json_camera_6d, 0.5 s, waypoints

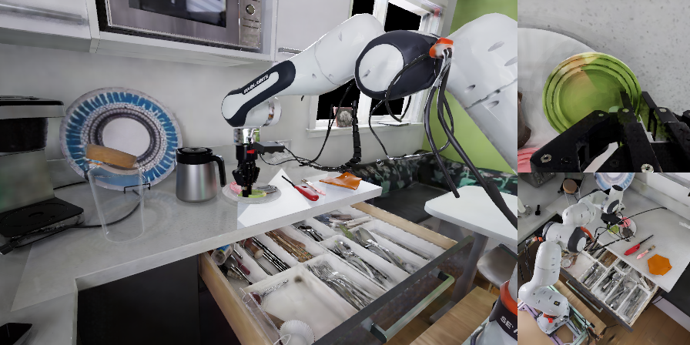R -40 70 862, 0 99 14, -53 12 -84, 15. Camera 378, 4 -95 -30
{"arm": {"position": [-0.040, 0.070, 0.862], "rotation": [0.845, 0.076, -0.529, -0.535, 0.116, -0.837], "gripper": 0.015}}

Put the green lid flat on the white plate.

{"arm": {"position": [-0.047, 0.079, 0.885], "rotation": [0.852, 0.128, -0.507, -0.520, 0.109, -0.847], "gripper": 0.000}}
